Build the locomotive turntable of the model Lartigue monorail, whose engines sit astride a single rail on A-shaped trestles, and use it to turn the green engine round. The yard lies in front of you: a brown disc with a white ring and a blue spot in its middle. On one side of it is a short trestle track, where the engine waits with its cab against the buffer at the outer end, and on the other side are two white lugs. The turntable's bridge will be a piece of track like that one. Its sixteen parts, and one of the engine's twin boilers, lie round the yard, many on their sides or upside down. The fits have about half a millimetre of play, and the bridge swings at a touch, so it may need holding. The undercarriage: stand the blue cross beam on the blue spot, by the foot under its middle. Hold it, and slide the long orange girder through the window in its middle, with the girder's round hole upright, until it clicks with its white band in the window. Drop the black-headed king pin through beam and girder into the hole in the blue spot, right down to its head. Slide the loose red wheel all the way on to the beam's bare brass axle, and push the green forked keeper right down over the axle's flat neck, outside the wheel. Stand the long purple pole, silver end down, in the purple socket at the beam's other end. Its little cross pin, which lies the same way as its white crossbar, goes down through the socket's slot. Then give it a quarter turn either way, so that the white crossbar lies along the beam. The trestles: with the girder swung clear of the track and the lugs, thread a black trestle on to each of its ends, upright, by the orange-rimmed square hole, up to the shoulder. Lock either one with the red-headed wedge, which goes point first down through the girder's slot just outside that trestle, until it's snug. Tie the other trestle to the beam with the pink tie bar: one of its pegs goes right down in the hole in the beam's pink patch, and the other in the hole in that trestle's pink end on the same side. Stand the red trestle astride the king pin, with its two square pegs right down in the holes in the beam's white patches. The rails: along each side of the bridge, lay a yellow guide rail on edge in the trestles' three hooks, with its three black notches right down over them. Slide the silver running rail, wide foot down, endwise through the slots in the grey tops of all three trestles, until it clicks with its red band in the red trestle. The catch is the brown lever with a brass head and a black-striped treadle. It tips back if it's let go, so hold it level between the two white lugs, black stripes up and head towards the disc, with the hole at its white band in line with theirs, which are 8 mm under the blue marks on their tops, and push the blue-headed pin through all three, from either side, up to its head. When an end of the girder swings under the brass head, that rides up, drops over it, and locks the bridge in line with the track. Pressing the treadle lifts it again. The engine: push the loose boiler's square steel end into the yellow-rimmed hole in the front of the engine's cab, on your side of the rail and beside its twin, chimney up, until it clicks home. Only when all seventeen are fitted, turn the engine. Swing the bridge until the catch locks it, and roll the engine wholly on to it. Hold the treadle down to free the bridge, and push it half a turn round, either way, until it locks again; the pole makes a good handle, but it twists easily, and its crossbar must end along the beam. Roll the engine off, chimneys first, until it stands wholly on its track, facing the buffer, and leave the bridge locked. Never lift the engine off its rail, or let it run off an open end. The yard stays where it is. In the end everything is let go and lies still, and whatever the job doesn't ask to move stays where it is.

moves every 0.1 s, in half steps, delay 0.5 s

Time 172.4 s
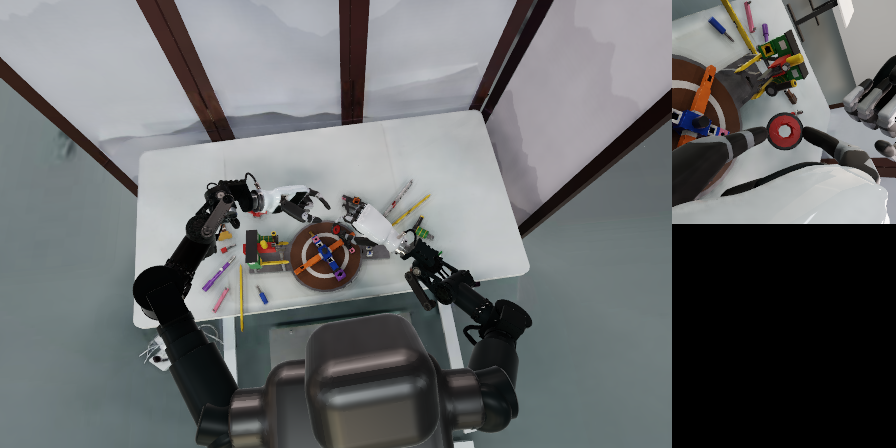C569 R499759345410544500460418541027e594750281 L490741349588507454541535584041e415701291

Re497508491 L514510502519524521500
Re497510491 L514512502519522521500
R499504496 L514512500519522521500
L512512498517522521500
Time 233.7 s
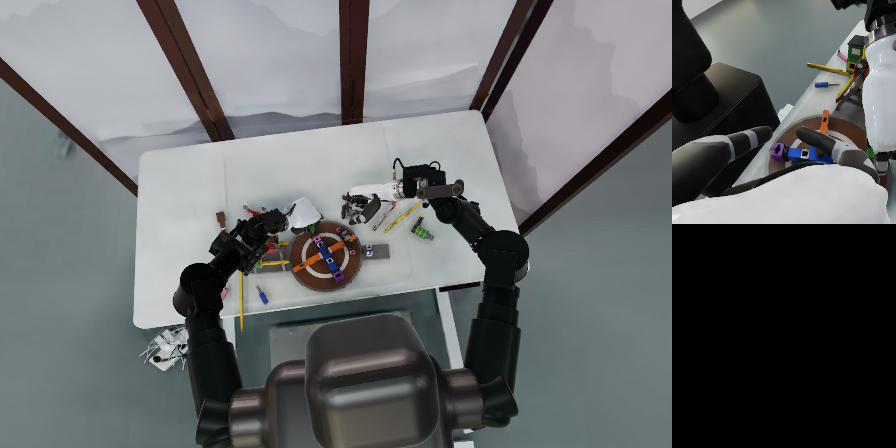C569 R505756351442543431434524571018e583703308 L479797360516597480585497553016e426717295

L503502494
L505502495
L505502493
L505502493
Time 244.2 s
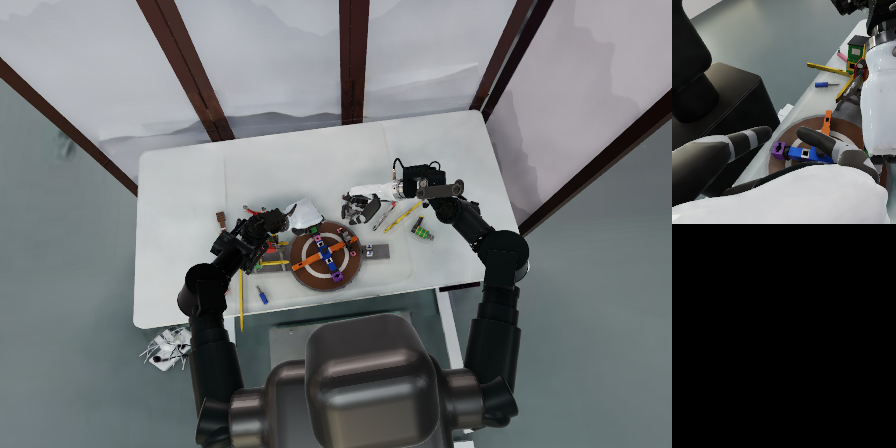C569 R505756351442543431434524571019e583703308 L480798359517596477587496550016e427719295

hold
hold
hold
hold
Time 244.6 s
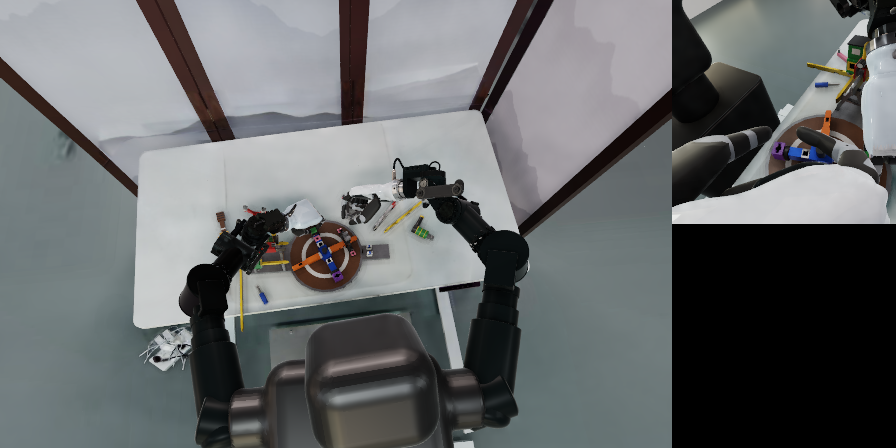C569 R505756351442543431434524571019e583703308 L480799359517596477587496550016e428720295

L500500498498500500514
L500500498500500500509
L500498498500500500519
L498494498500500500516
L496482499500500500509
L497472504
L496460510502496500492
L495454507502492498491
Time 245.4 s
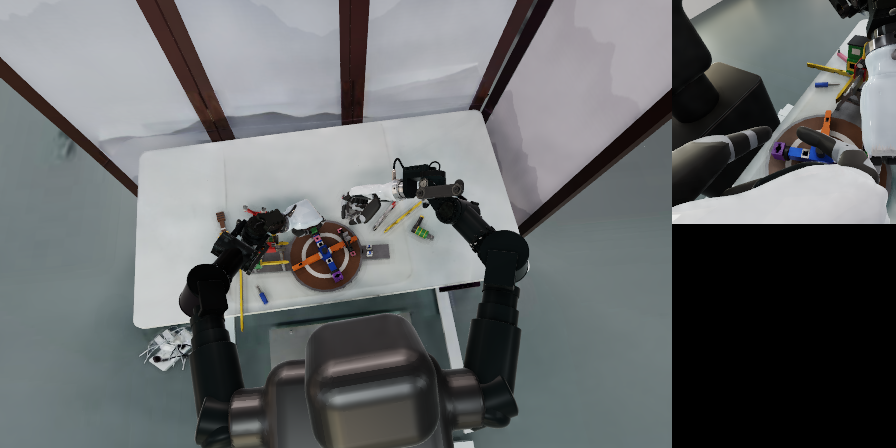C569 R505756351442543431434524571019e583703308 L480799359517596477587496550021e428720295

L491450505499478496500
L488450502497468495500
L485446495497466495500
L481442493497466495500
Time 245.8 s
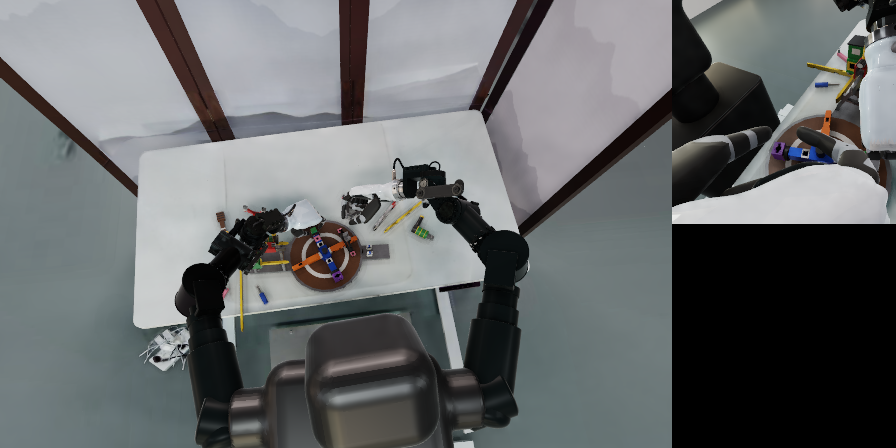C569 R505756351442543431434524571019e583703308 L480796358517596476587497550030e425717294

L476440488497466495500
L474438486495464495500
L472440483495464495500
L470442483497466495500
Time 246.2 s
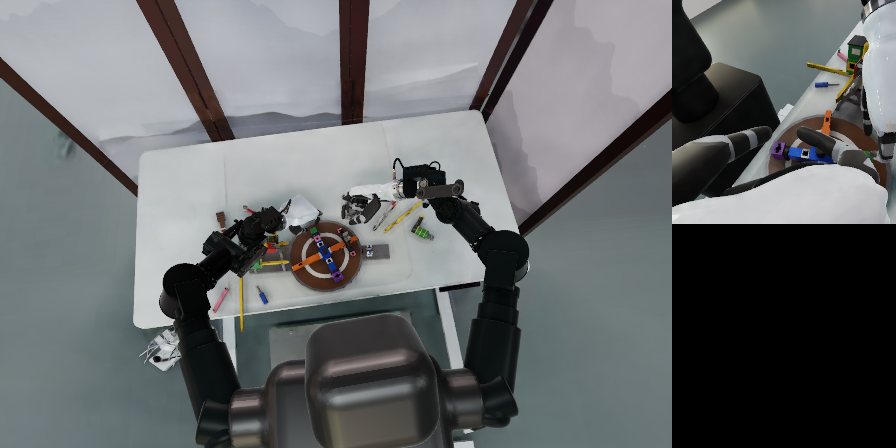C569 R505756351442543431434524571019e583703308 L479788358524594478577496564026e419711293

L469446481497466495500
L467448480497466495500
L467450478497466495500
L465452476497464495500
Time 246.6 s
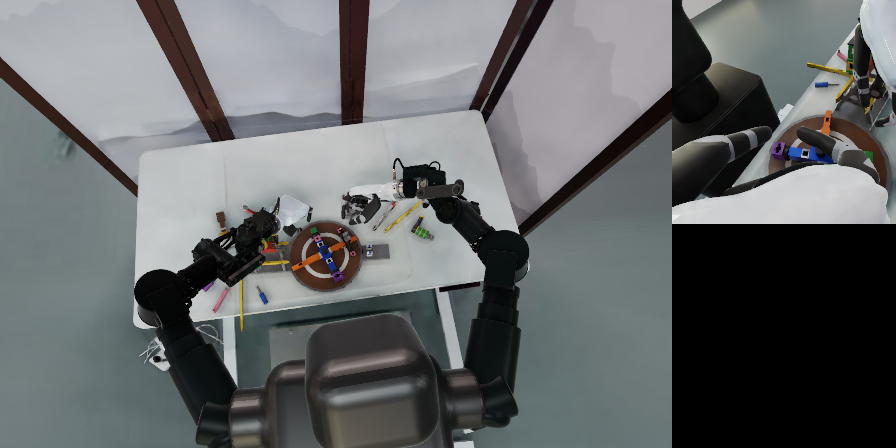C569 R505756351442543431434524571019e583703308 L475776355533592481557496582026e411705288

L466454474497466495500e485454477
L464458474497466495500e503412480
L463454478498466498500
L468442483503468496500
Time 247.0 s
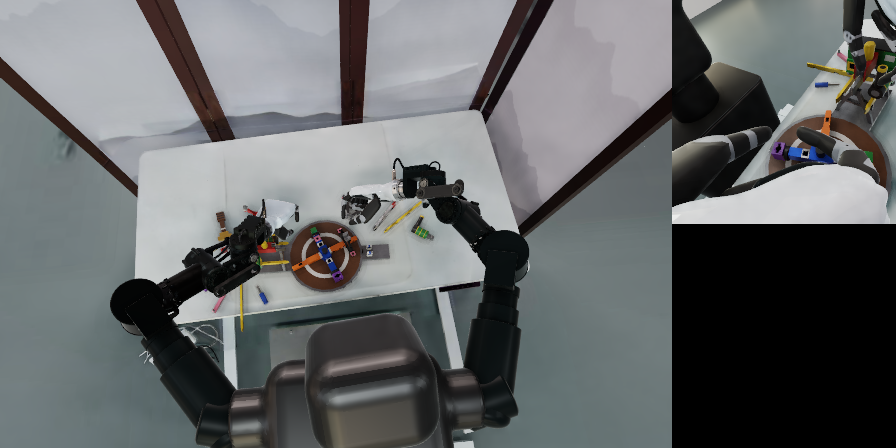C569 R505756351442543431434524571019e583703308 L468766350541590487534498594026e405699283

L469450481503468496500
L465458478501468496500e527420470
L466464474501468496500
L468466474501468496500
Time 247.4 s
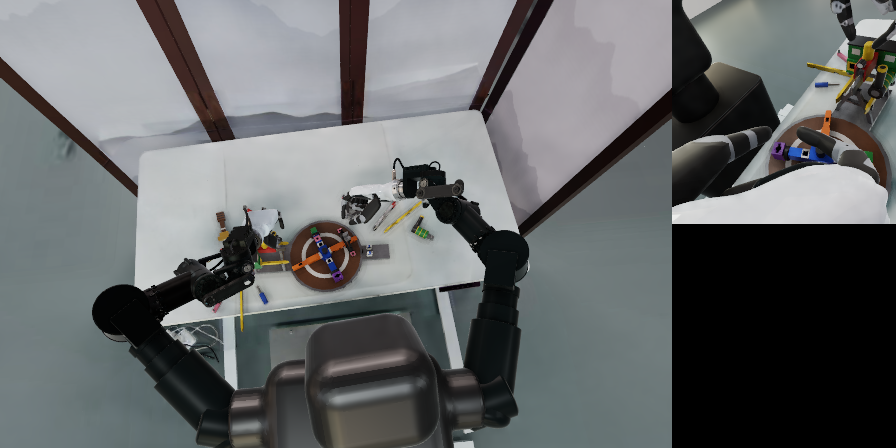C569 R505756351442543431434524571019e583703308 L460761343547588493507504600026e404688278

L460480469497466495500
L458484469499468496500
L459492467499468496500
L457498465497466495500e510474477
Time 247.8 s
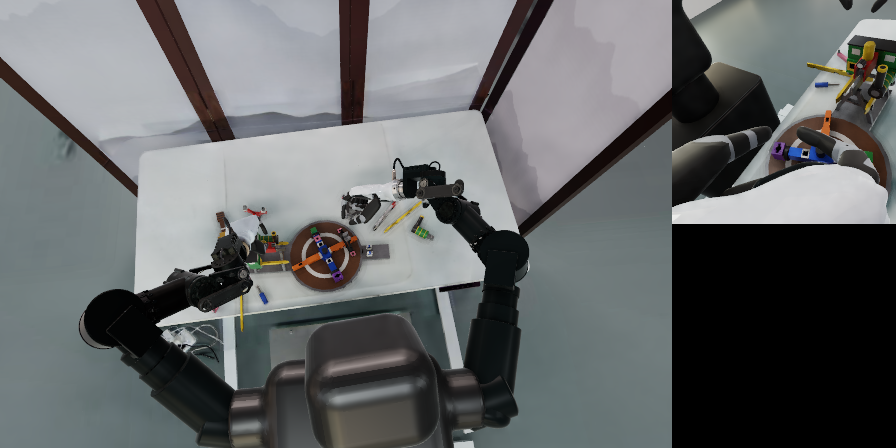C569 R505756351442543431434524571019e583703308 L452755337550587503481507598026e408672273

L455506462495466495500e505480481
L457510465497468495500
L455522462497468495500
L454530460497468495500
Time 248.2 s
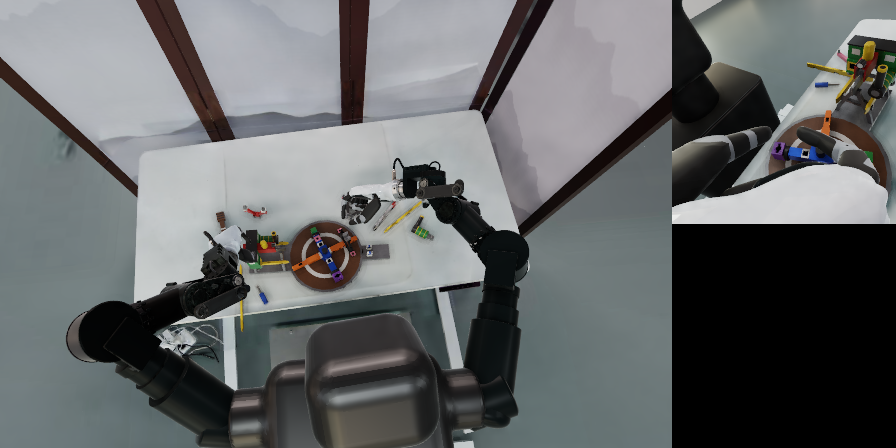C569 R505756351442543431434524571019e583703308 L443753330550585514457511590026e410664268

L467526468496480497500e506494499
L470532471494482497500e542472513
L466532474498480498500
L466530474498482500500
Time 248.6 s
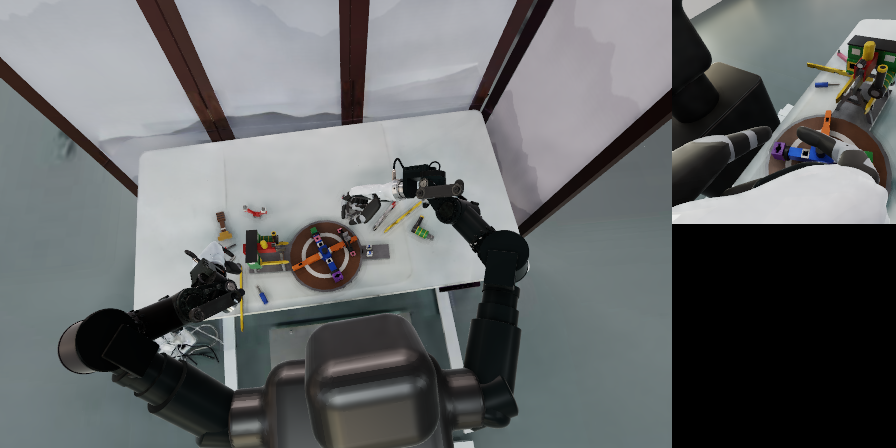C569 R505756351442543431434524571019e583703308 L434755323548584524436515576026e411661264

L470536475498488502500
L466550470498492500500e527516545
L463556466496494501500
L480534476
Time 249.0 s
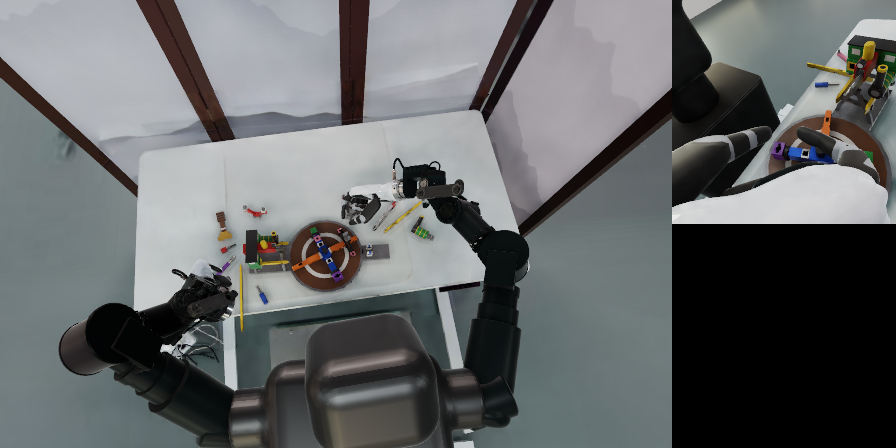C569 R505756351442543431434524571019e583703308 L425763315547583530424521561026e413660266

L481538481
L475552482e503542543
L469564469
L483540479
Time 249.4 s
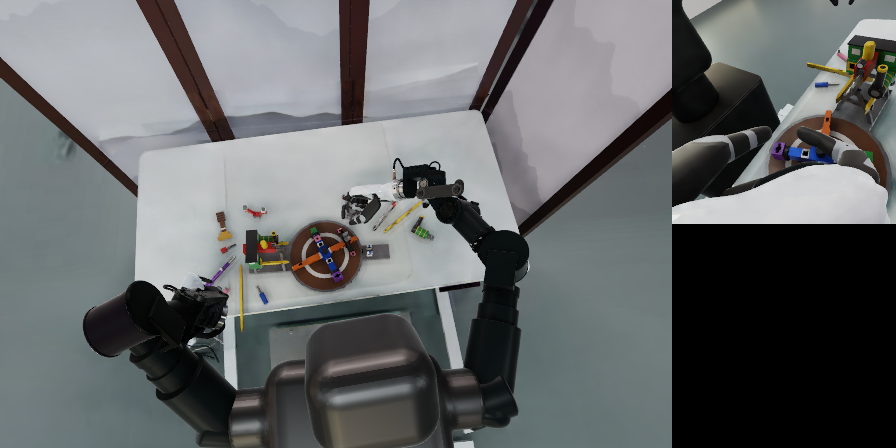C569 R505756351442543431434524571019e583703308 L418771310544583534419521554026e420660273

L483542481
L480556485e496560536
L476568474e494572536
L487544480
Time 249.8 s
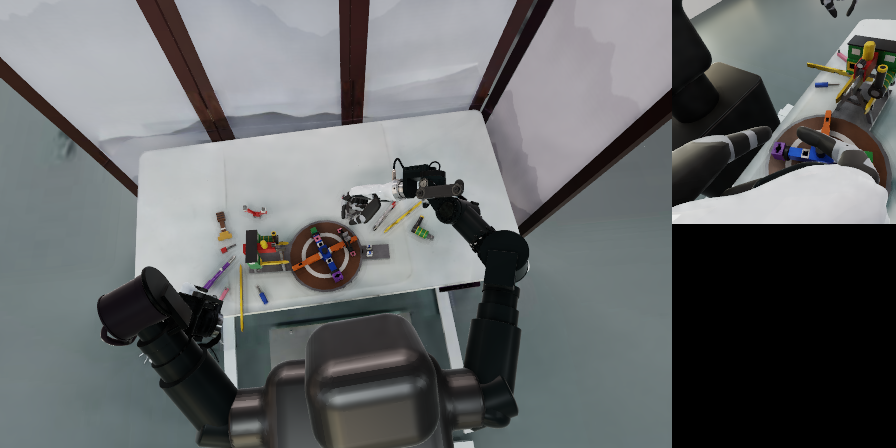C569 R505756351442543431434524571019e583703308 L413780306544583534418521554026e420667280

L490538484
L493542495e509546522
L490542488e514548525
L495536491
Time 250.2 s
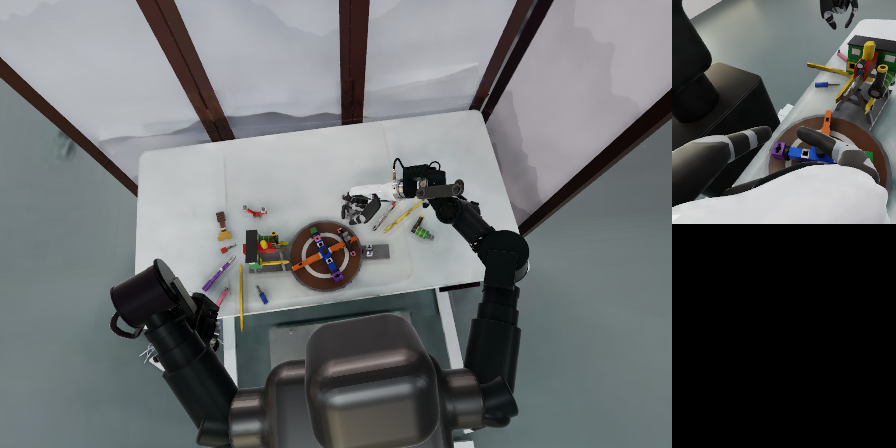C569 R505756351442543431434524571019e583703308 L409790303543583534418521553026e419677286

L495524493
L500520498
L502518500e520522515
L502516502e526520516
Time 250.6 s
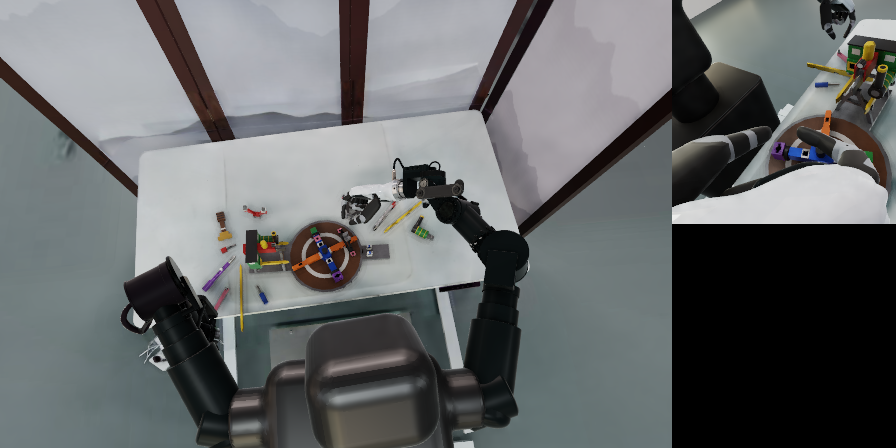C569 R505756351442543431434524571019e583703308 L407798301543584534418521553026e418687290

L506514503
L504514503
L502514502
L502510502e518514511
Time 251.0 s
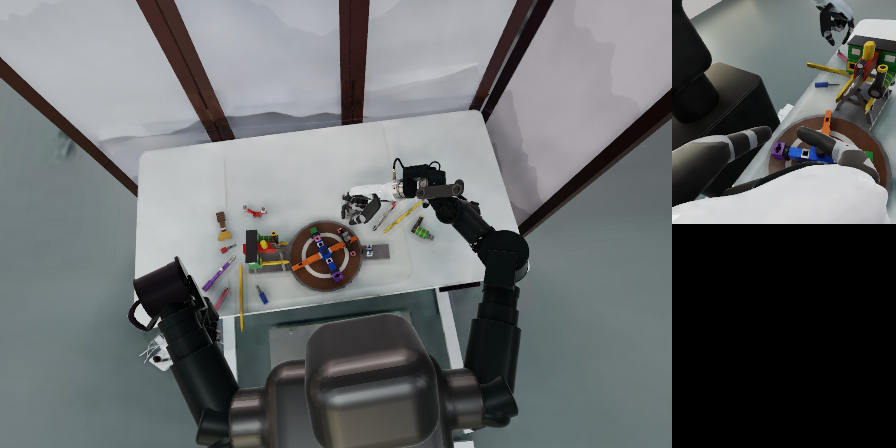C569 R505756351442543431434524571019e583703308 L406803300543584533418521553026e419693292

L502504500e519508509
hold
hold
hold
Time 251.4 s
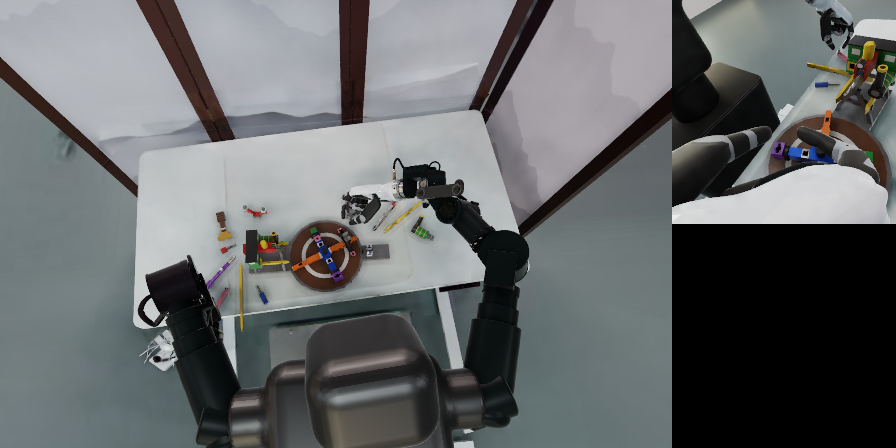C569 R505756351442543431434524571019e583703308 L407806300543584533418522553026e422696294

hold
L502508502
L505516505
L507518505
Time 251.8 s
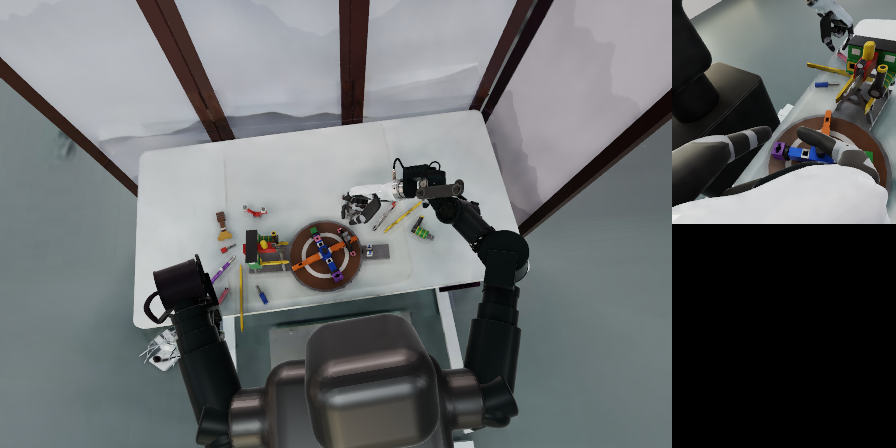C569 R505756351442543431434524571019e583703308 L407807301543584533418521553026e424698295

L504516503
L502510502500500500491e523514510
L500508500500500500491e525512510
L504506501500502500491
L500504500500500500494
L500502502500500500491
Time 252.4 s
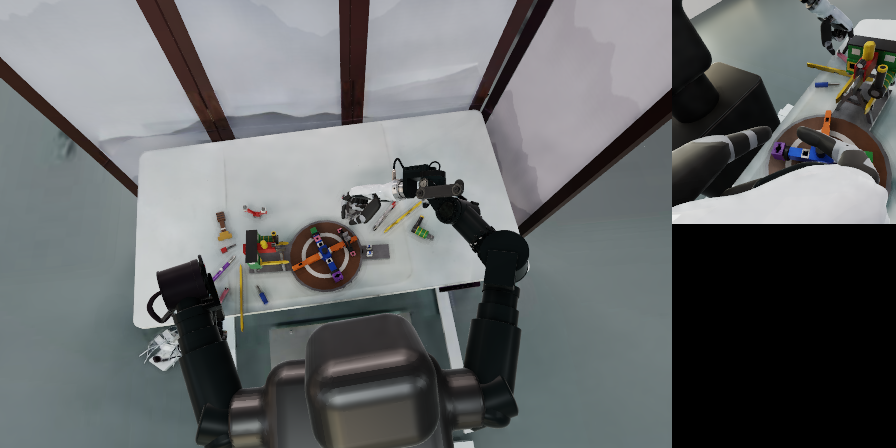C569 R505756351442543431434524571019e583703308 L408810302543584533418521553026e425700296

L500502502500500500494
L500500500500500500495
L500500500500500500495
L500500500500500500495
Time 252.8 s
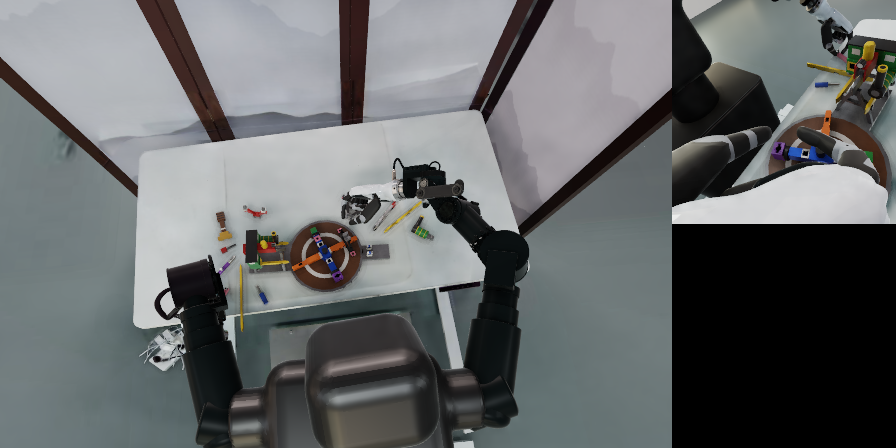C569 R505756351442543431434524571019e583703308 L408811302543584533418521553011e428702297

L500496500
L500492500
L500486500e517488505
L500480502e519484505
L503486505
L501494504
hold
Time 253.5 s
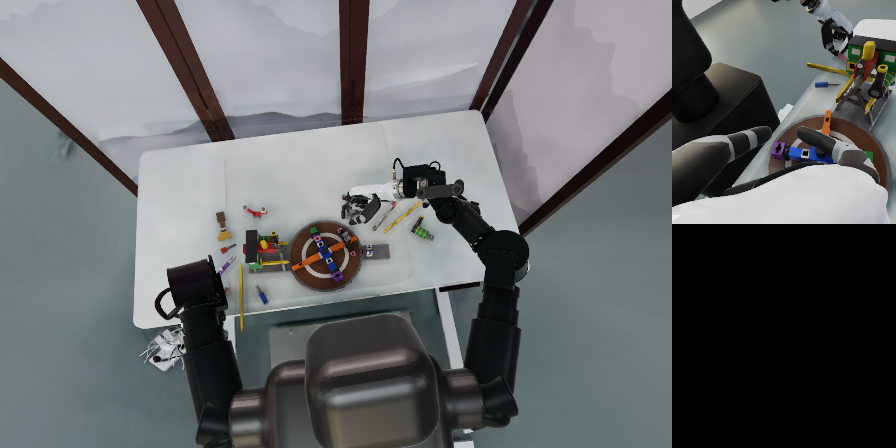C569 R505756351442543431434524571019e583703308 L408811302543584533418521553009e428702297

hold
R507502505502506500500 L502486500501500494495
R516506513506512501500 L504474503504500490495
R522508514508514501500 L501468504506500491495
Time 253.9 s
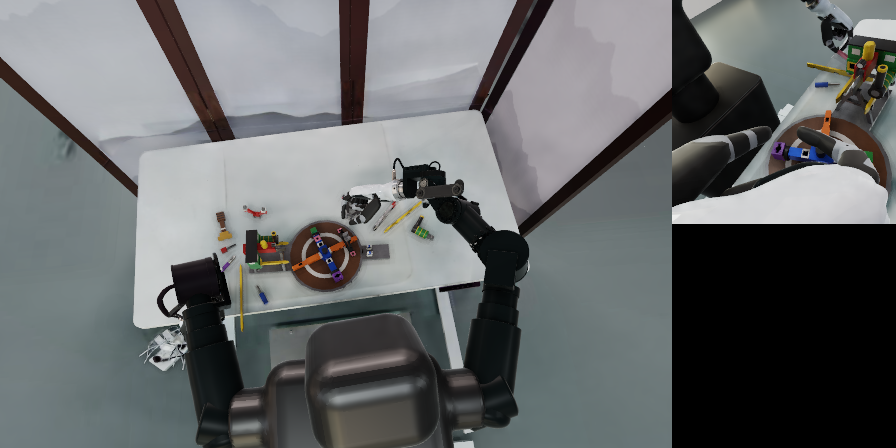C569 R505756351442543431434524571019e583703308 L408809301543584533418521553009e430700297

R522508512506514501500 L503470505506500491495
R520508511504510501500 L505470505506500491495
R520506511 L509470508504500490495e473462481
R518508511502504500500 L509470508504500490495e467460476
R520508513 L507470509506498491495
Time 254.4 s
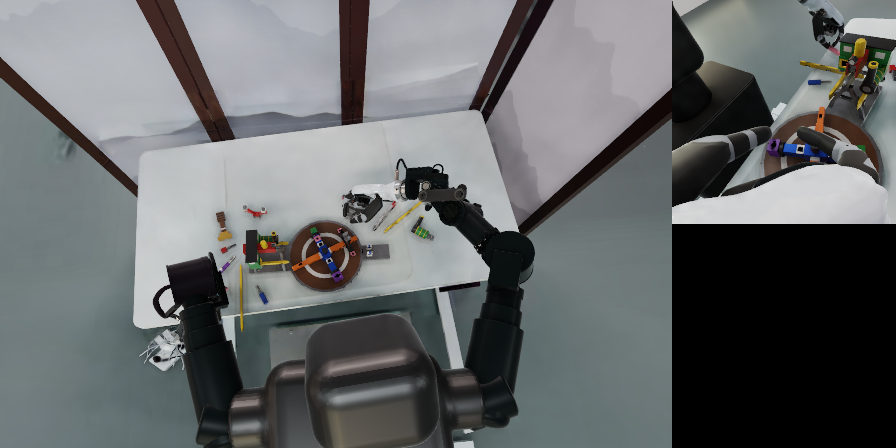C569 R507756352438545435437521575019e586703307 L409806301547581534419525554009e429697297

R520510513502506500500 L507470507506498491495
R520510513502506500500 L509470508506500491495
R518510511502504500500 L509470508506500491495e465462468
R513506508 L507480505503500494495e459470467
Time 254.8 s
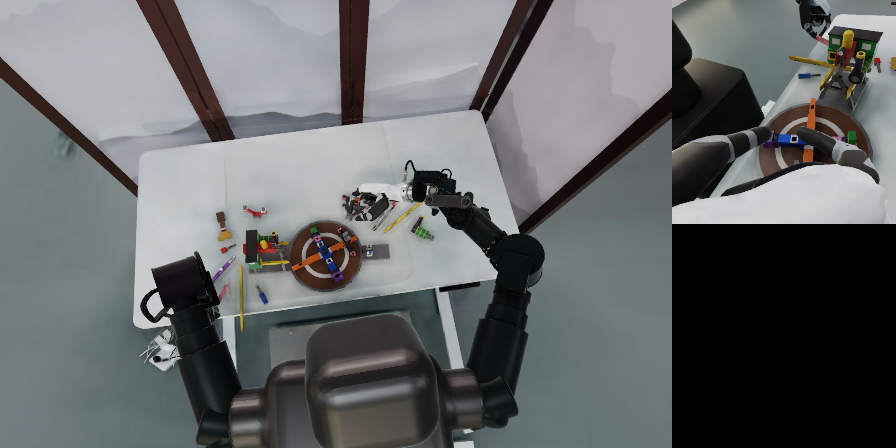C569 R510757355435547440441519579019e590703306 L411800302553577535422529555009e425691294

R508504503498504502500 L505480507503498494495
R504504501495506505500 L511476508503500492495
R502504500493506505500 L513472510505500493495e479470470
R502506498493504505500 L515472508505500493495e471470465
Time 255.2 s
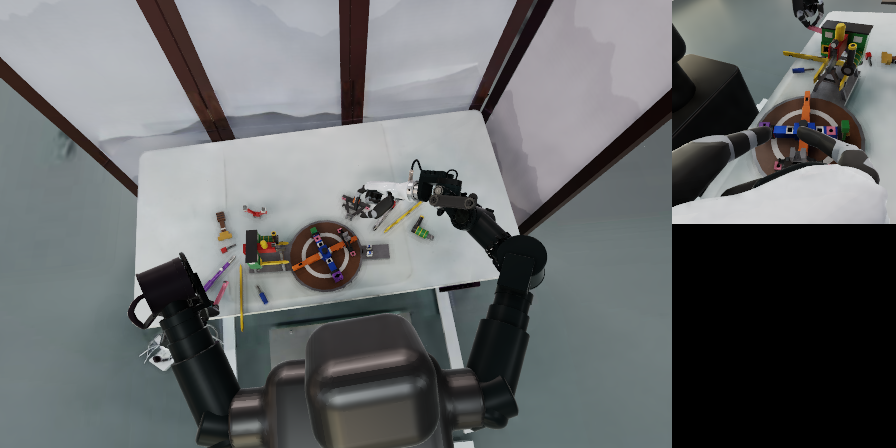C569 R514758357433547443444517581019e591704305 L413795303559572537424533556009e422685291

R500504498495504507500 L513472510506498491495
R500504498495504507500 L513472510504500490495
R502504498495506507500 L513472508503500492495
R500502498495504507500 L511478508503500494495e479480468
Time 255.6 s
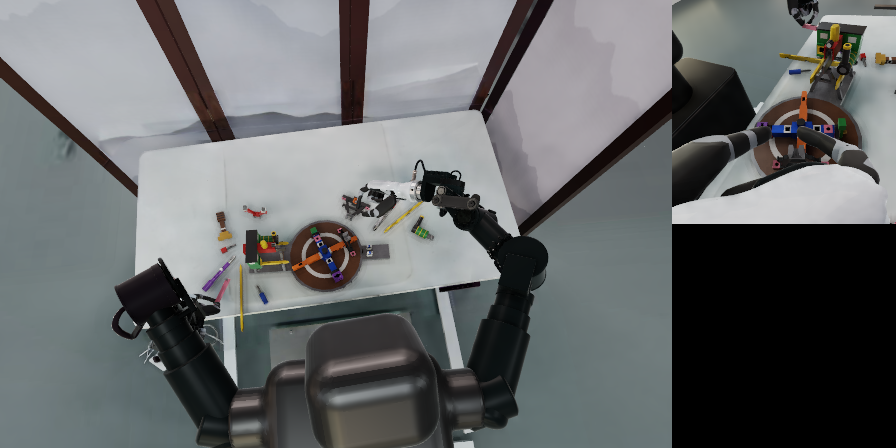C569 R515759358430545445446517582019e592705305 L415791304562569538426535557009e417679286

R501504496495504505505 L513480508503502492495e473482465
R500504498495504507505 L513474510506500491495
R501504496493504507500 L517474509506500491495
R500504498493506507500 L518476511505500493495
